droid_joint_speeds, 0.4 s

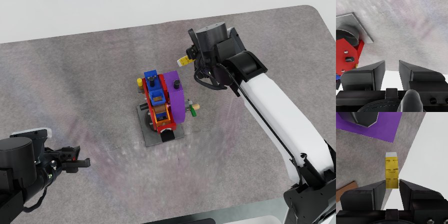R joints 19 118 115 -43 8 81, 535 -139 226, 70 9 -71, 64 37 67, 22. L joints -12 72 67 -48 5 -5, 324 216 208, 56 -22 -80, 19 97 -14, 22. Camera 162 1 748, 38 -6 -92, -16 -99 0

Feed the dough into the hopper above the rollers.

[0.03, -0.03, 0.03, -0.01, 0.01, -0.11, 0.78, 0.00, 0.00, 0.00, 0.00, 0.00, 0.00, 0.75]
